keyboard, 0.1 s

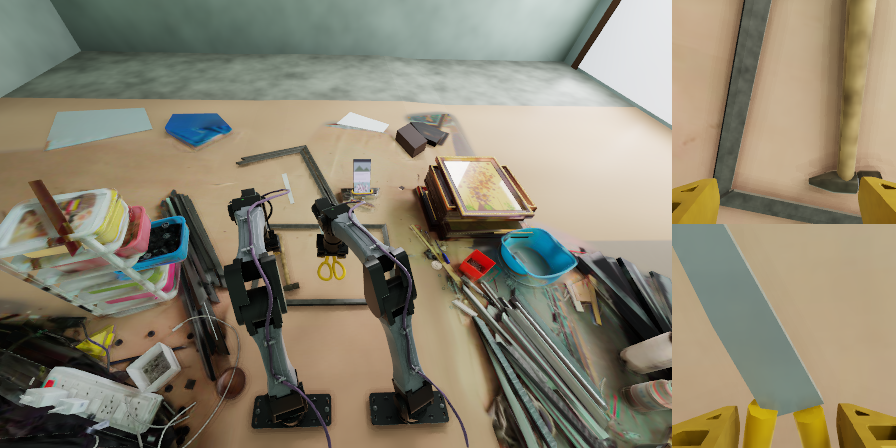R 3 767 512, -3 99 16, 100 4 -2, 39. L -214 723 483, -4 99 10, 96 1 28, 57. Camera 850, 2 76 65, 100 -3 0

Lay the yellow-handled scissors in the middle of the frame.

R> a4 f12 w2 k1 x39
